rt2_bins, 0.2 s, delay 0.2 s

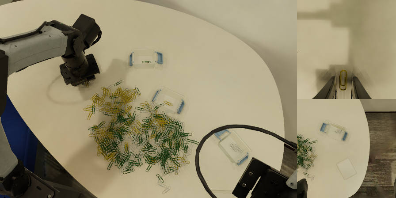R 275 -274 309, 45 0 -90, 2 -100 1, 98. L 345 260 15, 0 0 -100, 81 -58 0, 19. Camera 131 -103 799, 32 19 -93, 52 -85 0

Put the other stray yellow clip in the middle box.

0 128 128 128 128 128 128 0 128 128 128 128 128 128 230
